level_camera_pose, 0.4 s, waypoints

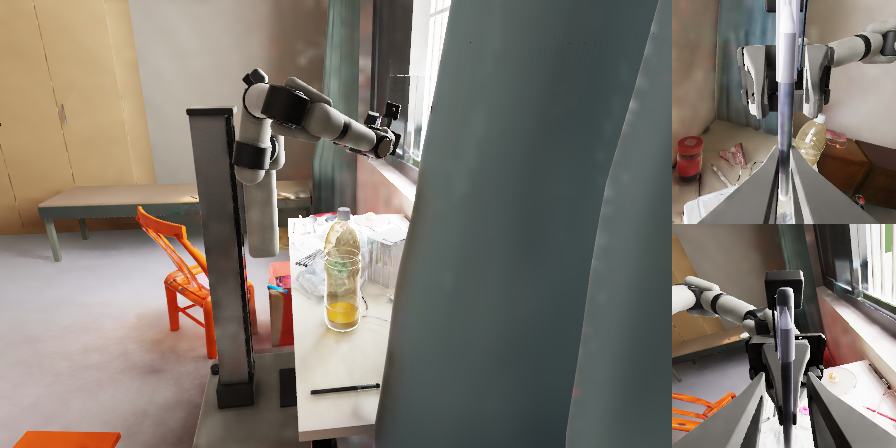R 122 175 1275, -13 -1 99, 95 28 13, 31. L 111 212 1290, 15 -5 -99, -96 -26 -13, 7. Camera 614, 0 34 94, 100 0 0
R530544569487499599595528513031 L528553573515495401404474487007

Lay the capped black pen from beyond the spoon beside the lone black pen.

R530544570486500599595527513029 L528553573515495401404474487000
